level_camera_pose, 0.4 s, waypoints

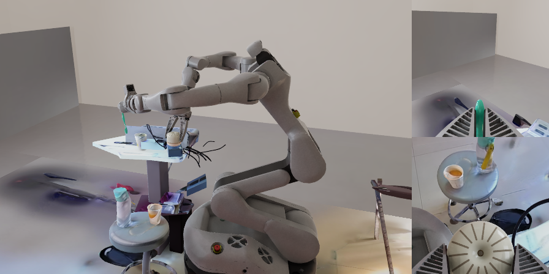R -162 660 1799, -25 89 -39, -85 -1 52, 80. L -436 518 1888, -46 28 84, 87 -2 49, 9. Base. Camera 975, 0 34 94, 100 0 0
R459665700475589461415499552080 L391630722454528584587498549009 B500500500

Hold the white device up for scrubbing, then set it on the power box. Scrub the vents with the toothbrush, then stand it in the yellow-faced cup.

R460667700476589461415500552040 L391629722454527584588499548000
